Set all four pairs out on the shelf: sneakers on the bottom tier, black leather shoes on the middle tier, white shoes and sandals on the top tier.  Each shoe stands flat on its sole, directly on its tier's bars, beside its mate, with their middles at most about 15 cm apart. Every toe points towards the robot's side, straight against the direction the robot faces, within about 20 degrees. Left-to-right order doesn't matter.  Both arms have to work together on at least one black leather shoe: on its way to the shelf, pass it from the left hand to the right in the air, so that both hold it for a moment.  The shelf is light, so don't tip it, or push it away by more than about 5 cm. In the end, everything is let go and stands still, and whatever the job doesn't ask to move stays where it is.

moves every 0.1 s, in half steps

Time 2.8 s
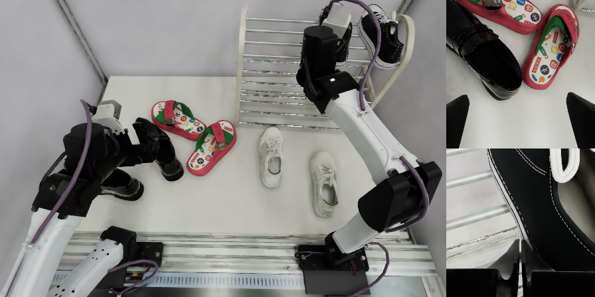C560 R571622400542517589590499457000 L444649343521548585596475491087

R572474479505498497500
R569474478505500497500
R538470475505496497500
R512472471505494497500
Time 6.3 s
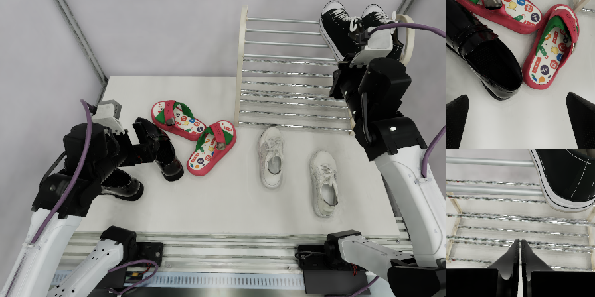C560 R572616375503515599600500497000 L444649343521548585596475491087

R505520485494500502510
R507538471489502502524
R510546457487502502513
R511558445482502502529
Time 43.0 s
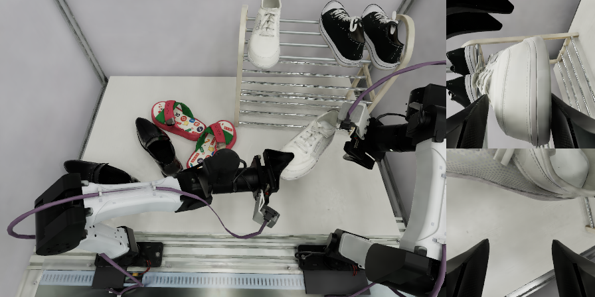C560 R581645336453575547542473586056 L542643323598513513488599495051

R557480558512538511507 L513432549501442502490
R553484559509534511505 L512450544498448504490
R560490573509536513500 L511452546499446503490
R563494585508536516500 L507456548501442504490
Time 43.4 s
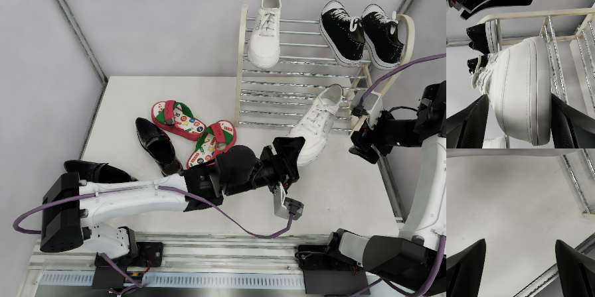C560 R587644342457571555558476577062 L547630326594511532490599496051

R559492579510532515500 L504466543499448506490
R563494585512532514500 L500456540501446502490
R563494588513534516500 L496452541503442501490
R554492579513528513500 L494462538503448501490
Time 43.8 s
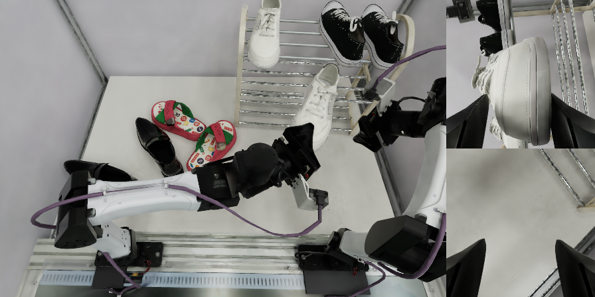C560 R593645349459568561571481568062 L549622329588510547490600497051

R555496581513528513500 L492458539503448501490
R554496575512526511500 L486466538504450502490
R546494563512522507500 L486476533502456503490
R541496555511518505500 L486480530503462501490
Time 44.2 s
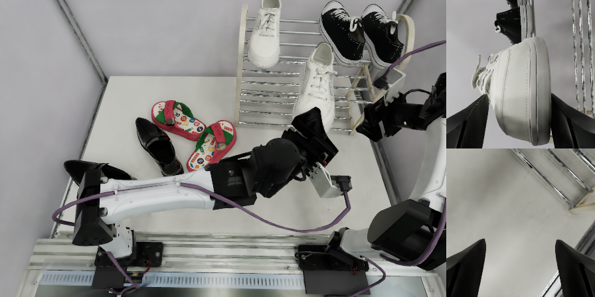C560 R599647358462563567580487558062 L551613334577505564494600499051

R535494546511514502500 L486486526501468502490
R534494540510512501500 L489486527501470502490
R531498537507510500500 L490488525500474500490
R528500532506508498500 L490496518501478502490
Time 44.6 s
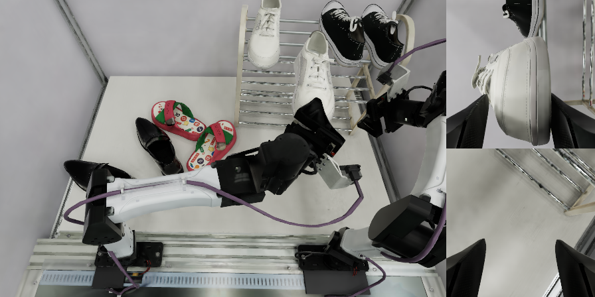C560 R601646361464561570583488554062 L551608336571503570496600499051

R525498527506506498500 L490504518501482502490
R523496523507504496500 L492506517501484502490
R521496522507504496500 L494502520500486500490
R520496520507504496500 L494496523501486497490
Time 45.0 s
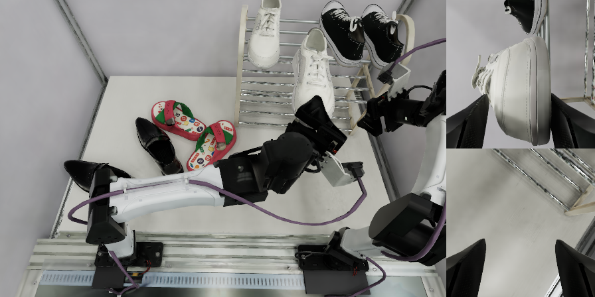C560 R602646362464561570584489553062 L551608337569502572497600500051

R520496520507502496500 L494492523501486497490
R519496518507502496500 L492496520499488498490
R513496513504502495500 L492502520499488498490
R507494507 L490508518498488501490
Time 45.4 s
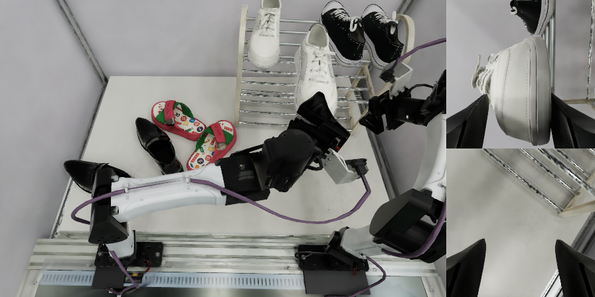C560 R604647364465560572584487552062 L552606338569501572499600500051

R502494503 L490512518498488501490
R500496500 L491512515498488501490
L491512515498488501490
L491510515498490501490
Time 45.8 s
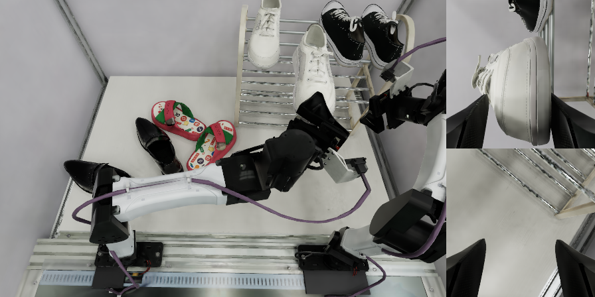C560 R604646365466560573584486552062 L551607339567501574498600500051

L493506512500492500490
L494500506
L497496502
hold
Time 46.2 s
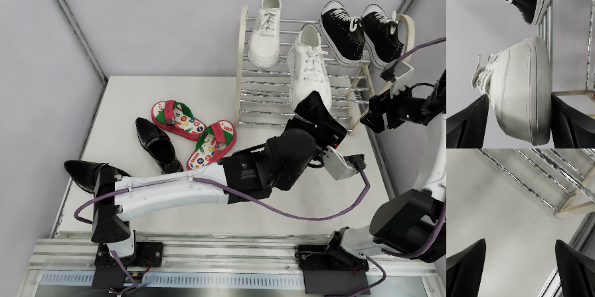C560 R604646365466560573584485551062 L550607340565502576497600500051

L501496497
L501496497
L502496496
L501496497
L502498496
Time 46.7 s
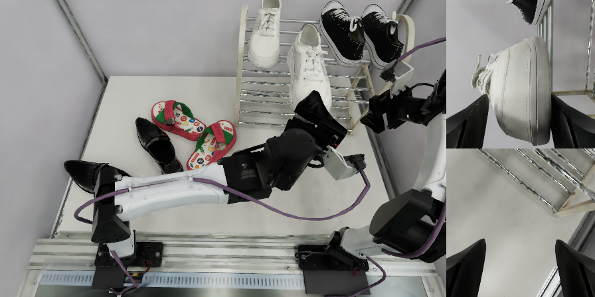C560 R605646365467560573585485551062 L550607340565502576498600500051

L501498497
hold
hold
hold
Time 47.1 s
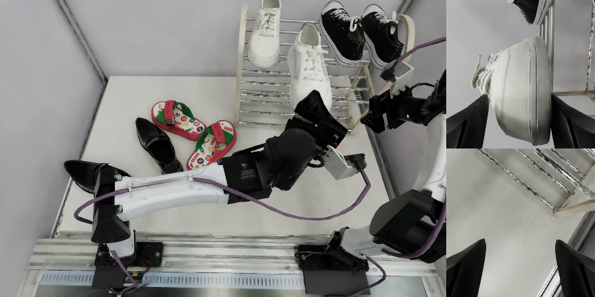C560 R605646365467560573585485551062 L550607340565501576498600500051

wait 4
L502500511
L505500523499500498490
L509498542
L513498561
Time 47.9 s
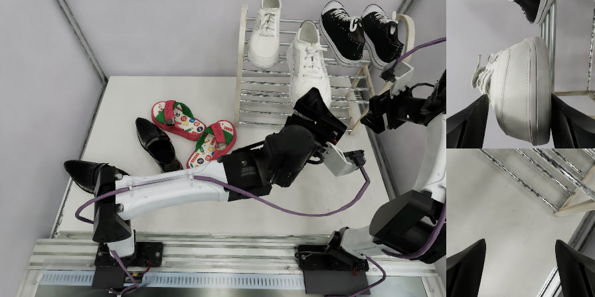C560 R605646364467560573585485551062 L550606342564501576499600500051

L519500581
L522506588
L523510568498506501490
R498496501499502503500 L522514567498508504490
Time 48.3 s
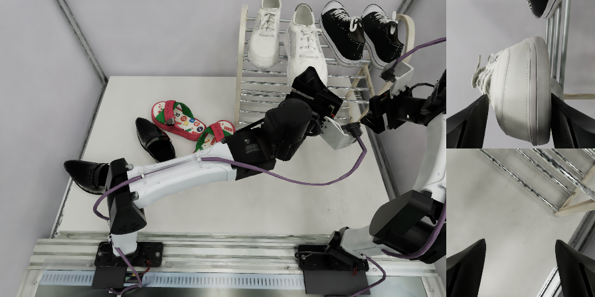C560 R605646364467560573585485551062 L551605357562499579501600501051

R497492502501506504500 L525514567498510504490
R497490502500510507500 L527508578498510504490
R496484505501514509506 L524512587498508504490
R494480506501516509506 L520518592496508505490
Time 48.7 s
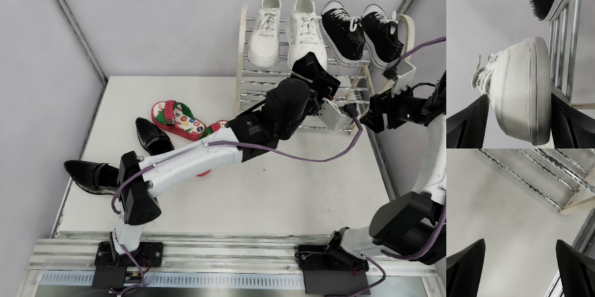C560 R604645364467560573587489548063 L553605367563498578502600501051

R495478511503518508505 L520524585496508505490
R491470515503524512500 L522532581496508505490
R490462518504532517500 L524538577496508505490
R487456520504540524506 L523546557496508505490
